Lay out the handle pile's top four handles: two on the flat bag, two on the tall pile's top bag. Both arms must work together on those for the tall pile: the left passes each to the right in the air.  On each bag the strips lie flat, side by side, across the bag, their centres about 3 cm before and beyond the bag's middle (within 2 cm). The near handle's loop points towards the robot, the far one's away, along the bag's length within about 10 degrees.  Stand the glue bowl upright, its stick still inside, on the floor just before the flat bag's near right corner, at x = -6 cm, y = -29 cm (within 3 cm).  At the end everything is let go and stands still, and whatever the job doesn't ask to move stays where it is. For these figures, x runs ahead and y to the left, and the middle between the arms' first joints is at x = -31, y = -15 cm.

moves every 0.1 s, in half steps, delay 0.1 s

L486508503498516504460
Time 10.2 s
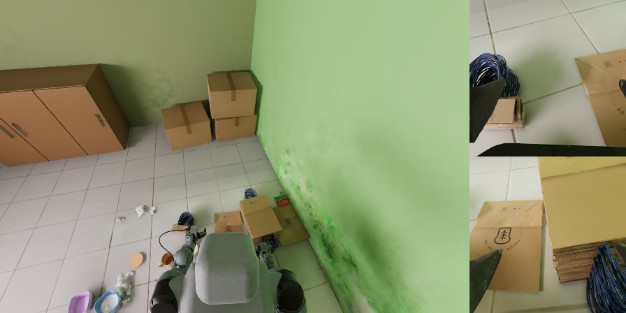C548 R543828349483558580598503519102e577754206 L442830375511558581599499487102e422777225

L471514505495532508460
L453516512495534514469
L459516512495536512488
L461516511495536510500e395462553
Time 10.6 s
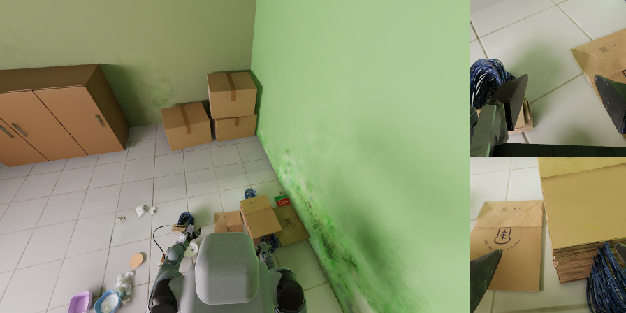C548 R543828349483558580598503519102e577754206 L437833376525562575594504465062e407773231

L455518510495534512500
L461522509495536512500
L461522509495536512500
L457522508493536511500
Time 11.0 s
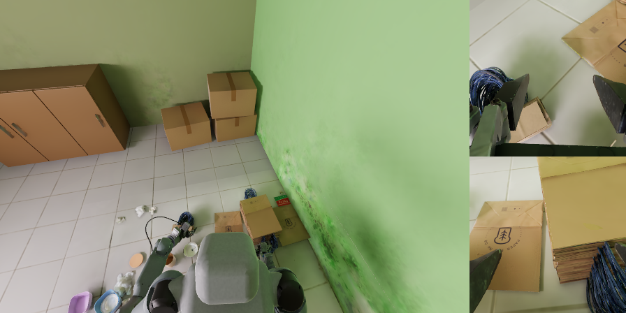C548 R543828349483558580598503519102e577754206 L430836378540566564580508441061e388766242

L459520508493536511500
L457520510495536512500
L459520510495536512500
L457522510495534512500
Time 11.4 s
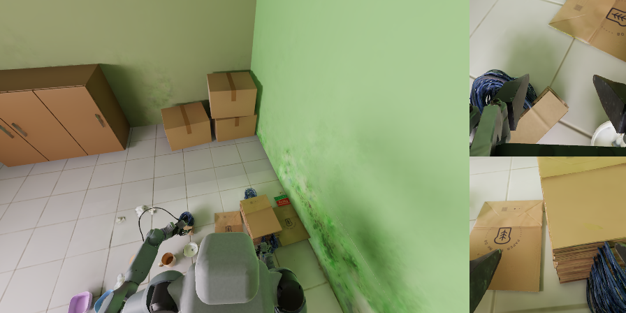C548 R543828349483558580598503519102e577754206 L423839379550572548560511421061e378759256

L457520512495534512500
L457520510493534511500
L457518512493534509500
L457518512495536510500
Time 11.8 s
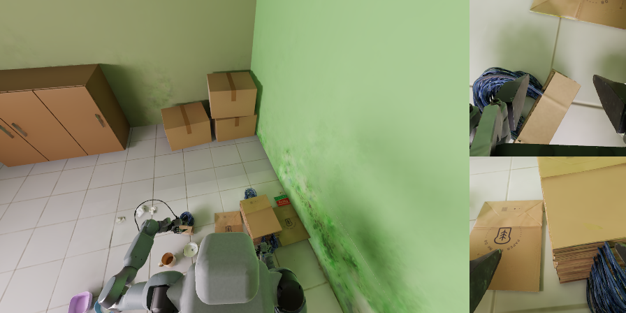C548 R543828349483558580598503519102e577754206 L416843380555578530536511407061e375757270

L459518514495534512500
L475512512495518506500
L479508510498516504500
L478514502495522506500
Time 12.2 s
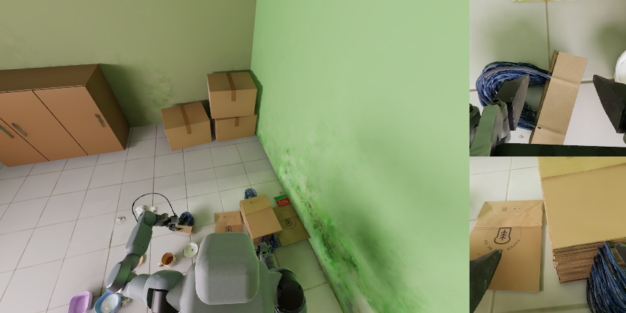C548 R543828349483558580598503519102e577754206 L409846382555582516515510402061e377757283

L477510508497520506500
L487506507498512504500e497484534
L490506503498510504500e495480530
L484508501498512504500
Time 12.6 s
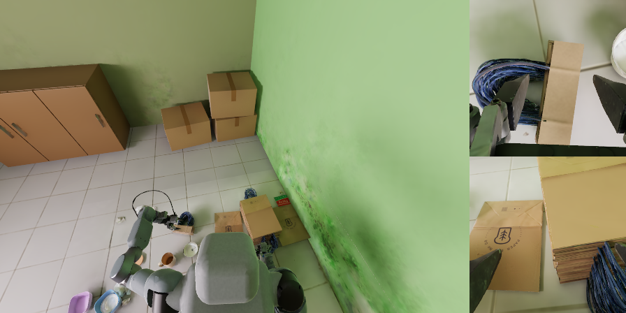C548 R543828349483558580598503519102e577754206 L406848383555583508502508400061e378756292

L482508502498512504500
L486508503498512504500
L488506505498514504500
L490504503498510504500e499482530
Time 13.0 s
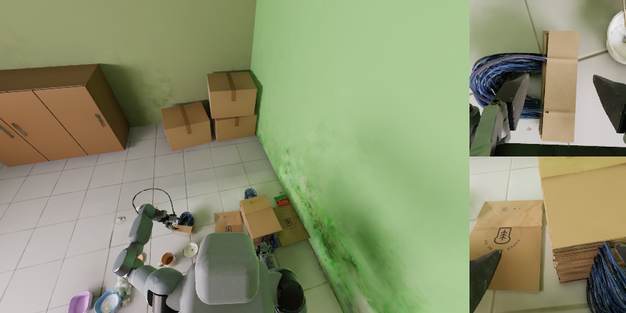C548 R543828349483558580598503519102e577754206 L403849383553585502492506401061e379754297

L496502504e495482516
L494504497
hold
hold
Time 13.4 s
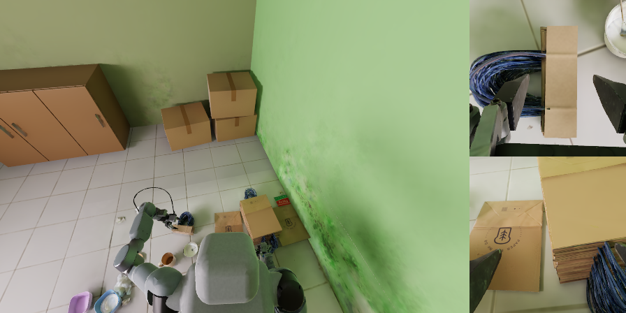C548 R543828349483558580598503519102e577754206 L402849383552586499489505401061e380753301

hold
L502526500
L502550498
L507562495
L502560496
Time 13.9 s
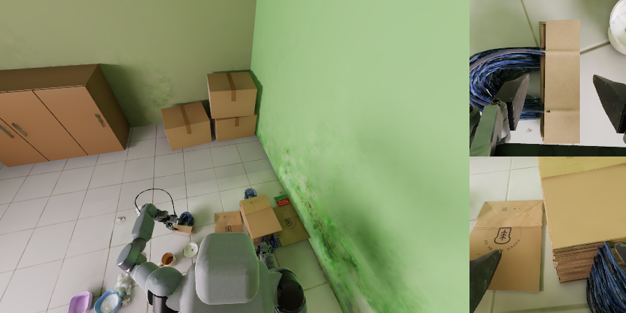C548 R543828349483558580598503519102e577754206 L403856383552586500489506401061e382754303

L498546498
L498536498e514502519
L496526500e509498515
L498520498
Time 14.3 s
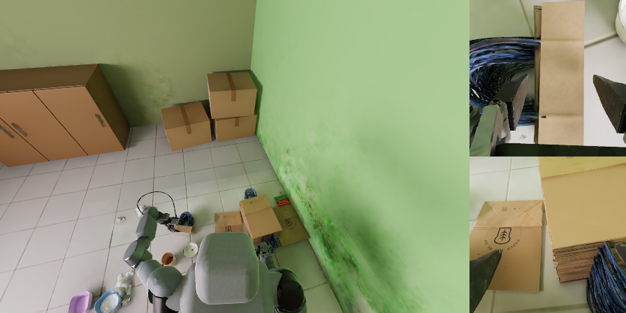C548 R543828349483558580598503519102e577754206 L403865383552586500489506401061e386756307

L500510498500500500476
L500504500500500500476
L500502500500500500484
L502502500500500500494
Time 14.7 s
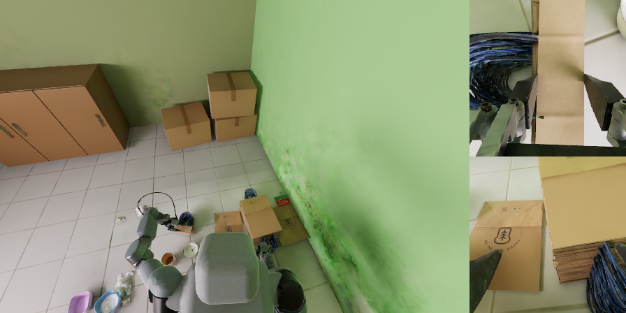C548 R543828349483558580598503519102e577754206 L402866383552586500490506401044e387757308

L504500500500500500494
L502500498500500500494
L502482498500500500504
L498464498
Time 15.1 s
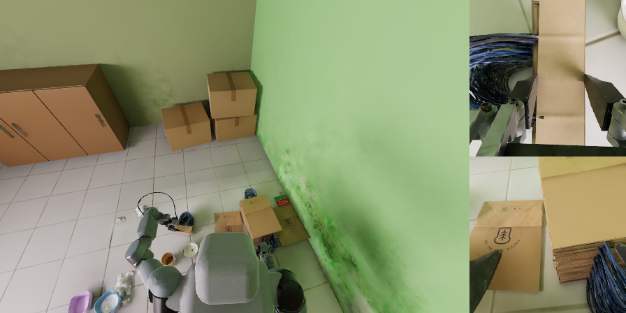C548 R543828349483558580598503519102e577754206 L403866383552586500490506401044e387756307

L500444502
L504438502
L506460503
L506486501e488488497
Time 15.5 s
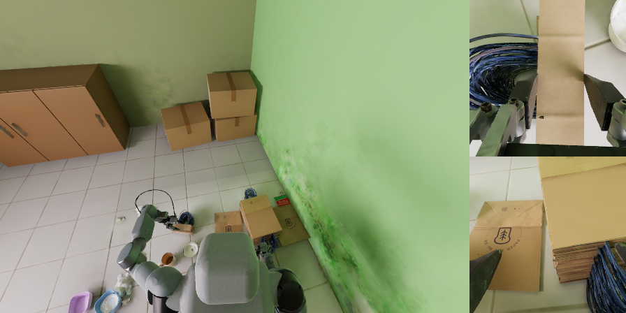C548 R543828349483558580598503519102e577754206 L402855384551586500490506401044e381753303

L504500496
hold
hold
hold
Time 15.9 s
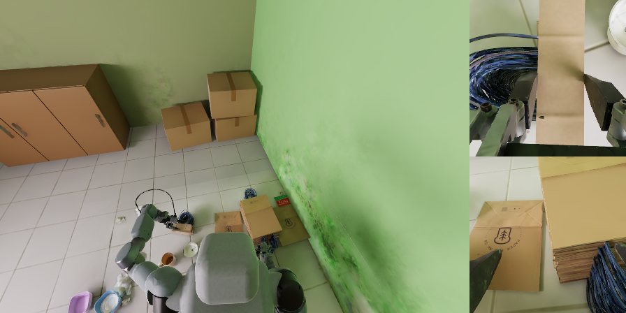C548 R543828349483558580598503519102e577754206 L403855383552586500490506401044e380752302

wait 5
L528498505
L555496509500498500500
L574498509
L576500505500498500500
L576500505
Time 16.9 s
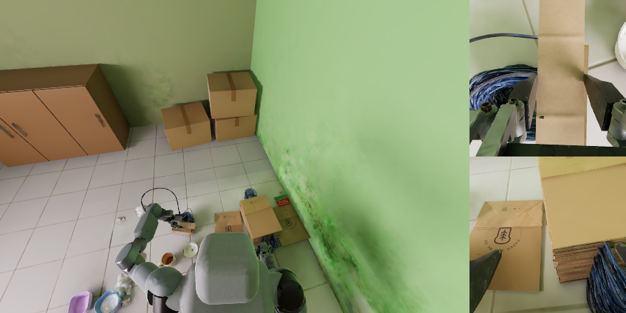C548 R543828349483558580598503519102e577754206 L412854385551586501492506400044e380753302

L574500503498500500500
L574500507498498500500
L576500507500496498500
L574500505
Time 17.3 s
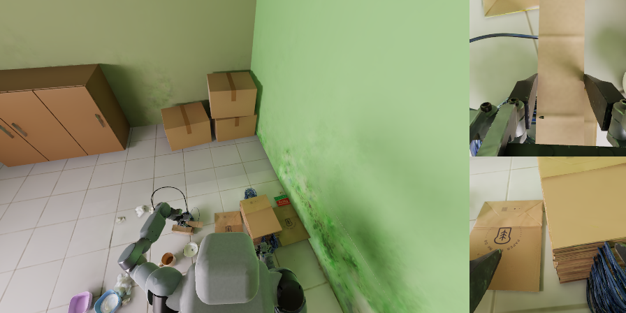C548 R543828349483558580598503519102e577754206 L428854388551586503496505400044e383756302

L574502505500498500500
L576502507500496500500
L576504505498496500500
L574506505
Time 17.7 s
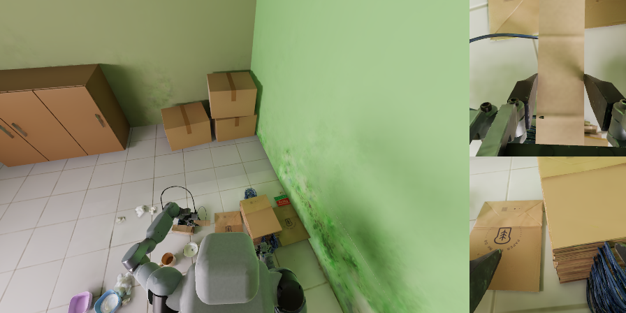C548 R543828349483558580598503519102e577754206 L441854389551586504499505400044e385758303

L574504507500498500500
L572504508500496500500
L572506506498496500500
L572510506498496500500
